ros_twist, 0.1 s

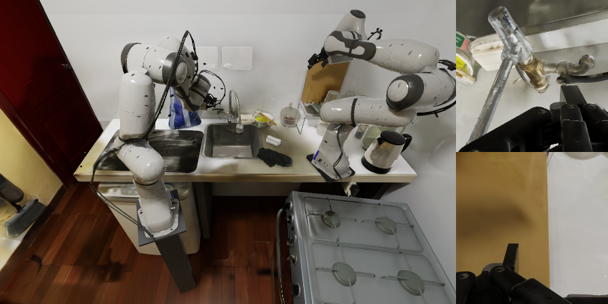R 353 -536 413, 50 -1 -86, 1 100 -1, 89. L 503 40 196, 29 -58 -76, 72 66 -23, 2. Camera -657 363 908, 69 -25 -68, -34 -94 0

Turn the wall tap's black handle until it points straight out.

right_twist: {linear: {x: 0.000, y: 0.000, z: 0.000}, angular: {x: 0.00, y: 0.00, z: 0.00}}
right_gripper: {position: 0.089}
left_twist: {linear: {x: 0.170, y: -0.041, z: -0.079}, angular: {x: 0.19, y: 0.09, z: 0.49}}
left_gripper: {position: 0.001}
